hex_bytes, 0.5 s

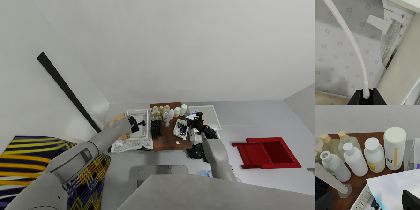R 281 765 350, -27 54 80, 96 18 20, 68. L -199 950 311, 10 99 -4, 36 -8 -93, 13. Base. Camera 1086, 0 84 54, 100 0 0

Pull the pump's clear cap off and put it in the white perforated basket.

5AE64E7EBA188928C258D9268BC65D6ECA2E679EC3800800800
